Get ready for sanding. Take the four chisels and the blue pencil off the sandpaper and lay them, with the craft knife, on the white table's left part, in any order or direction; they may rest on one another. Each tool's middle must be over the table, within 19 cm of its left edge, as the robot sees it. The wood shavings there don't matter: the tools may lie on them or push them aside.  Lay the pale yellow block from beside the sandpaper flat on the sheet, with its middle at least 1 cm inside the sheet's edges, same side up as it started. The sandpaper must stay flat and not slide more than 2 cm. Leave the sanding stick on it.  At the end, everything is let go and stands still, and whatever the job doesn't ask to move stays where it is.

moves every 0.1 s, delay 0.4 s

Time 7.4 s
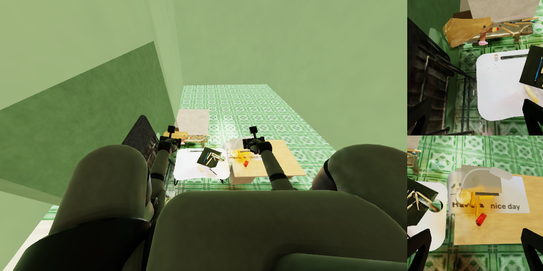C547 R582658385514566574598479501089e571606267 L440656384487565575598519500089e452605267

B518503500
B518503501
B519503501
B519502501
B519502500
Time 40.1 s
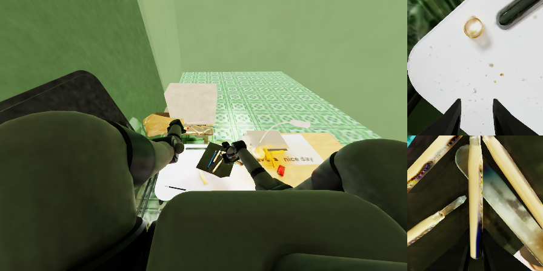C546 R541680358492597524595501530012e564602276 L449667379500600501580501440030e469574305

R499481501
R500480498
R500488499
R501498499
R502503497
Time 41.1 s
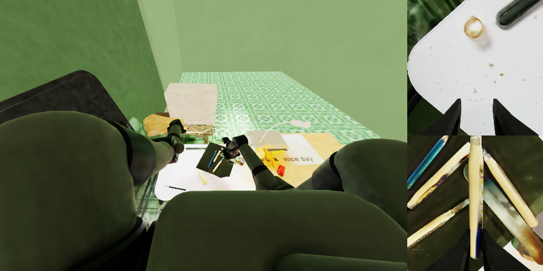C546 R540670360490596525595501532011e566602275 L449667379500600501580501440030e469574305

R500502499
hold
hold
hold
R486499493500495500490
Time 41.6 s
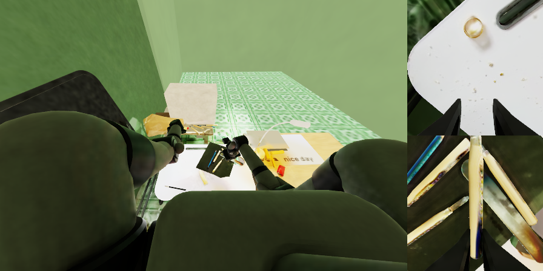C546 R540671359491596525595501531011e566602275 L449667379500600501580501440030e469574305

R473497487500490500490
R477499489500491500490
R481501489500492500490
R477501486500489500490
R469500484501488500490
R469499486501488501490
R471499486501487500490
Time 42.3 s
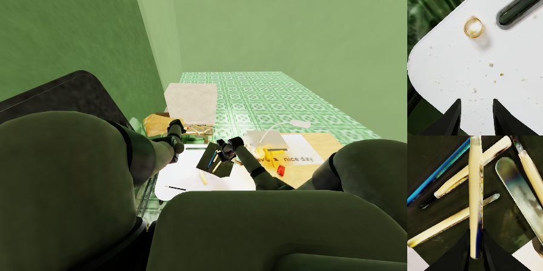C546 R532670355489597523591501541011e566603274 L449667379500600501580501440030e469574305

R472500486500488500490
R472498490501488500490
R470498490501487500490
R470500488501488501490
R471500489501488501490
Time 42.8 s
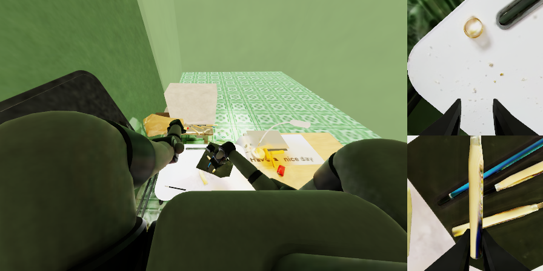C546 R517671345484597519581501559011e567602273 L449667379500600501580501440030e469574305

R467498488501487501490
R467497489501488501490
R468497490501488501490e491492515
R467498489501487501490e490490517
R468497490501488501490
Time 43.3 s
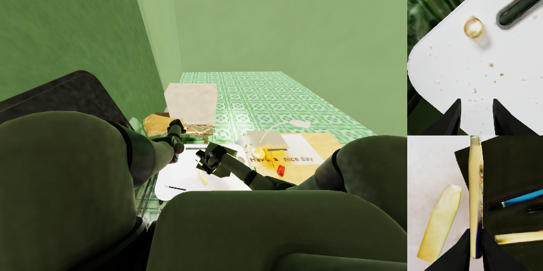C546 R504671337481597516566501575011e565600276 L449666379500600501580501440030e469574305

R467497491501488501490
R465497488501487501490
R467497488501488501490
R467499489501488501490
R467501489501487501490
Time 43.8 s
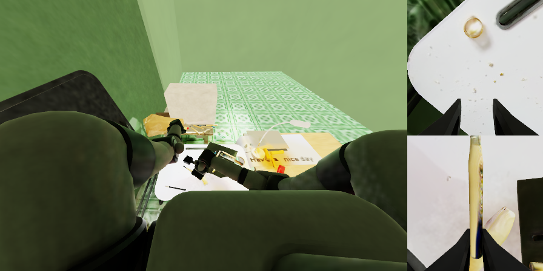C546 R489671329478597512549501587011e561596282 L449666379500600501580501440030e469574305

R468501489500488501490
R480499496501493501490
R486504499501494501490
R489511498501494500490
R490512496500494500490
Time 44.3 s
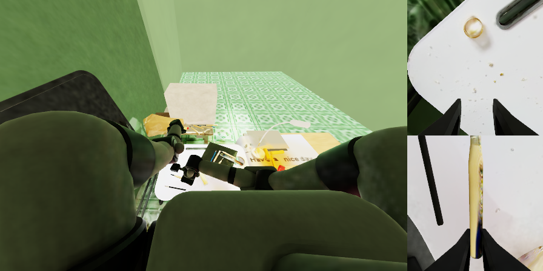C546 R474672321476597506529501596011e552593286 L449666379500600501580501440030e469574305

R488507497500495501490
R490505498500496501490
R494505500
R496506500
R497508500
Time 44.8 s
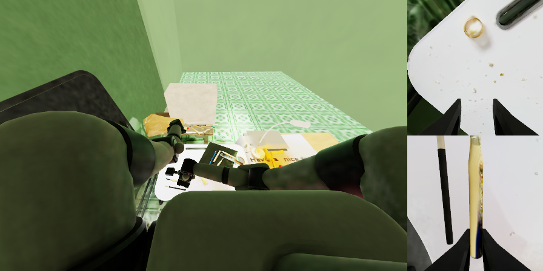C546 R468676318475597504520501598011e546591287 L449667379500600501580501440030e469574305

R496508499
R496507498
R496504499
R496501499500499501514
R496500500500499501513
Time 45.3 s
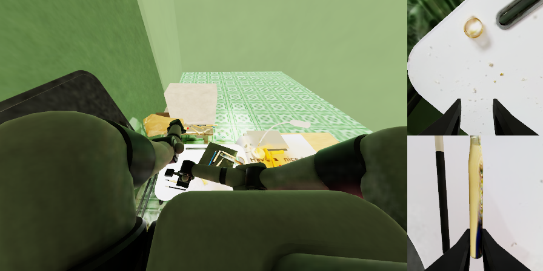C546 R467679319475597505518499598011e544591287 L449667379500600501580501440030e469574305

R497500500500499501511
R497499500
R497500500
hold
R498500500
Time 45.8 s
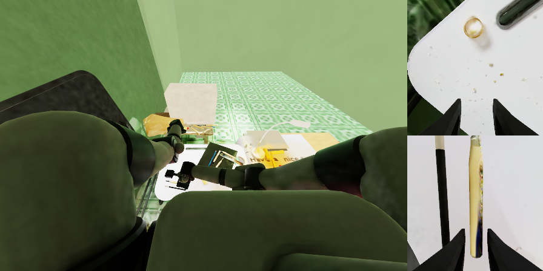C546 R467681319475597505518500598022e544591287 L449667379500600501580501440030e469574305

hold
hold
hold
hold
R501488500
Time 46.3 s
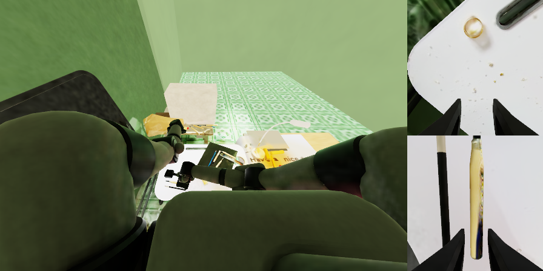C546 R466681319475597505517500599023e544591287 L449667379500600501580501440030e469574305

R502475501
R517471511501503502500
R534475522502506502500
R549494526501507499500
R547503525501506499500
R538503521501505501500
R535501521501505502500
R535502521501505502500
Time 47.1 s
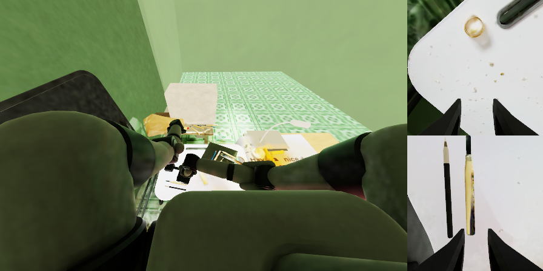C546 R470668322470595506520501598023e553590289 L449667379500600501580501440030e469574305

R537503521501505501500
R524503512500503500500
R523501512500503501500
R527501515500504502500
R534500522501505502500
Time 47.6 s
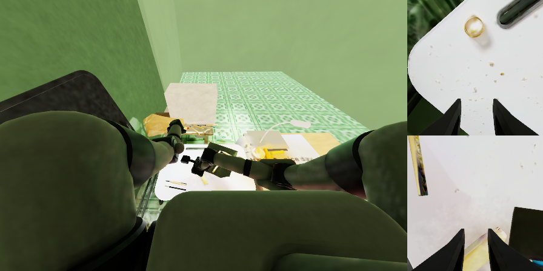C546 R488668333468594511529499596023e567588289 L449667379500600501580501440030e469574305

R527503514500504500500
R525502512500504500500
R527501515500504502500
R533499522501505503500
R527503513500504500500
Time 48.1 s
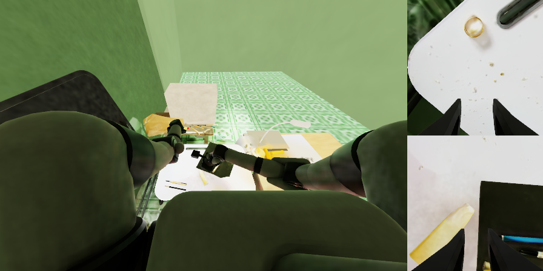C546 R500669341467593514535499594023e575586288 L449667379500600501580501440030e469574305

R525503512500503500500
R528502515500504502500
R534499522501505502500
R542502522501506500500
R537502520500505501500
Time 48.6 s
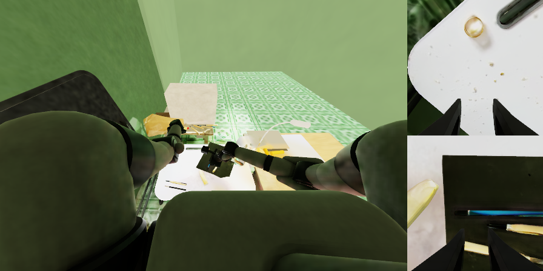C546 R512669348465592516540499592023e582584287 L449667379500600501580501440030e469574305

R535501520500505502500
R524501513500504501500
R524501513500504501500
R527501516500504502500
R534500521501505502500
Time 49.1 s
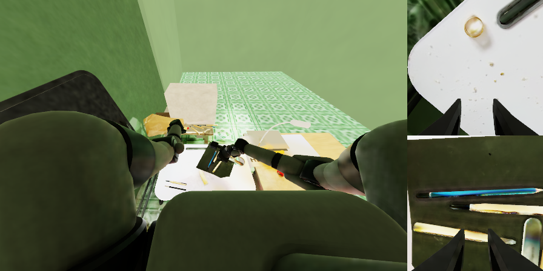C546 R525669357462591520546500589023e586581287 L449667379500600501580501440030e469574305

R525501512501503501500
R521504510501503500500
R518506511500503501500
R520506511500504501500
R513505509
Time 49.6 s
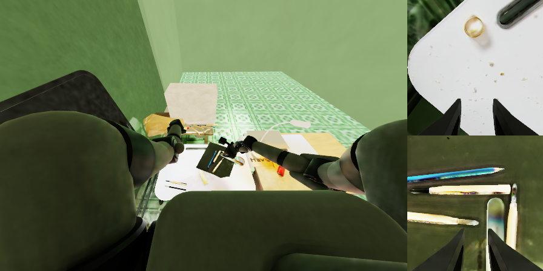C546 R537669365461589523552500586023e588580287 L449667379500600501580501440030e469574305

R508503507
R505506504
R504507504501501500500
R502507503
R501507502
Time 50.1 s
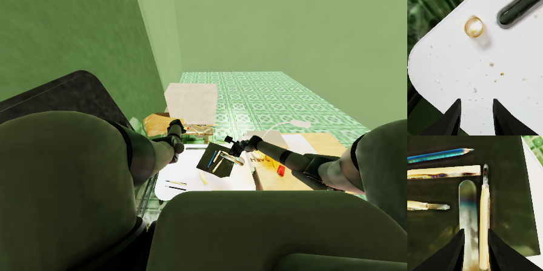C546 R546671369461589525555501583023e588580287 L449667379500600501580501440030e469574305

R502509501
R502509501500501501500
R502506501
R501503500
R501502500
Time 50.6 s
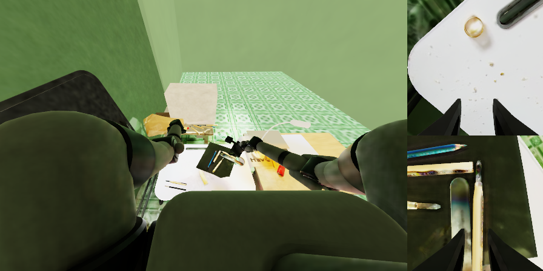C546 R547674371461589526556500583023e587580288 L449667379500600501580501440030e469574305

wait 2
R501508500
R501515500500502500500
R501513501
R501506504
R503501508
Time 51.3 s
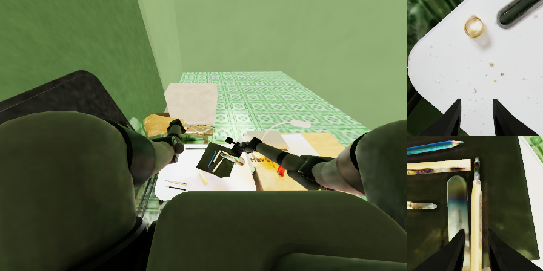C546 R548675372461588527556500583023e585581288 L449667379500600501580501440030e469574305

R505500509
R503500507
R502501504
R500502502
R500502502
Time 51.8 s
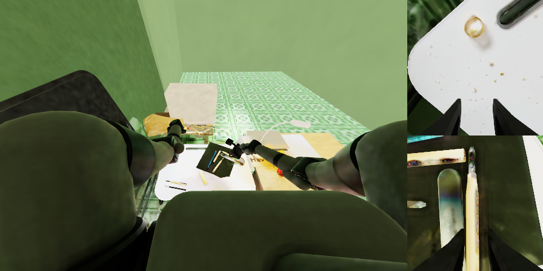C546 R549680373461588526557501582023e581583290 L449667379500600501580501440030e469574305

R501502501500500500476
R500501502500500500476
R501500502500500500489
R501499502500500500489
R501493502500500500489
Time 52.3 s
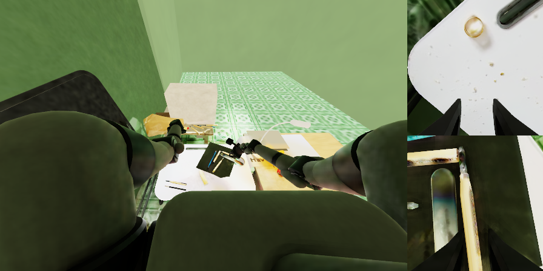C546 R550681373461588527557501582018e580583290 L449667379500600501580501440030e469574305

R501487502
R500479502
R505477502
R507486502
R507495502
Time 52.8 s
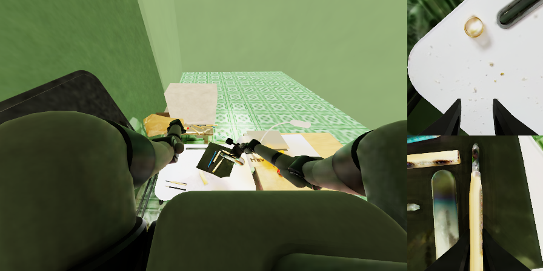C546 R548680373460588526557502582012e580583291 L449667379500600501580501440030e469574305

R504501500
R503502499
R502501500
R502501500
R502501500
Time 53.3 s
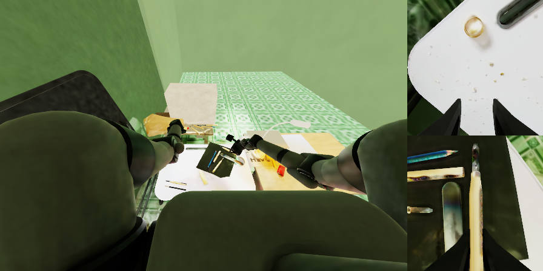C546 R548672374460588526557502582012e585580289 L449667379500600501580501440030e469574305

hold
hold
hold
hold
R487498494501498500490
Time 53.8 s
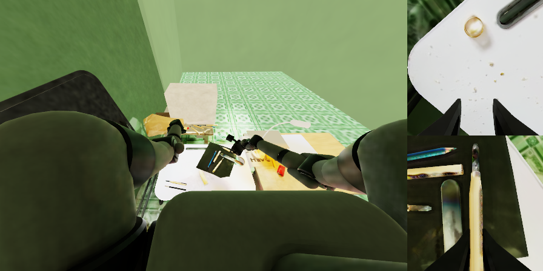C546 R549673374460588526557501582012e586580289 L449667379500600501580501440030e469574305

R474494487500496500490
R476496489500497500490
R478499489500497500490
R474501486500497500490
R466502481499495501490
R465503482499495501490
R466503483500496500490
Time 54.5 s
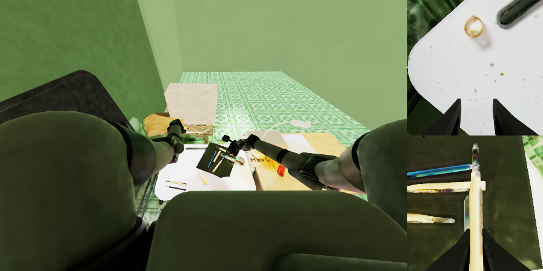C546 R541670371460588525554500584012e587580288 L449667379500600501580501440030e469574305

R463501484500496501490
R462501483500495501490
R464502484500495501490
R464502484500495501490
R464501484501496500490
